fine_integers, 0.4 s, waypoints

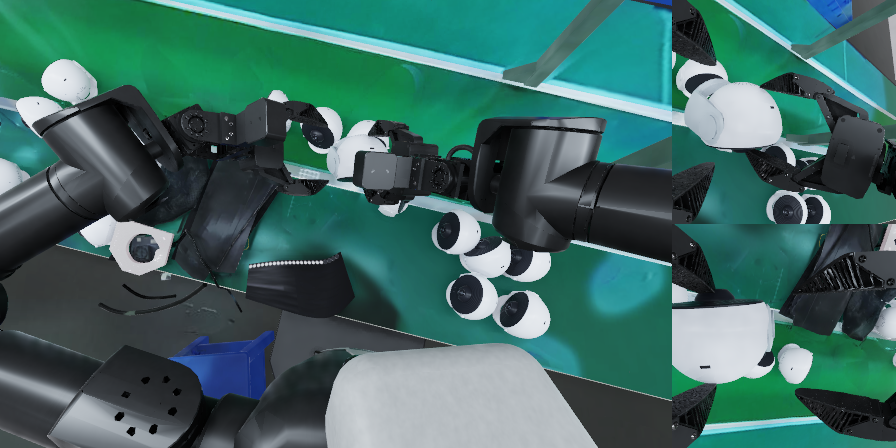R 427 91 323, 29 53 -80, 91 11 41, 85. L 409 155 361, 31 -70 -65, -95 -24 -19, 92. Camera 192 87 932, 16 5 -99, 23 -97 -1
42676,9126,32331,-17874,-22666,-9581,8530,40856,15524,36118,19492,-16561,10643,9240

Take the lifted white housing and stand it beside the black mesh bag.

42729,9647,32667,-17736,-22694,-9824,7458,40884,15369,36264,19393,-16673,10519,9240
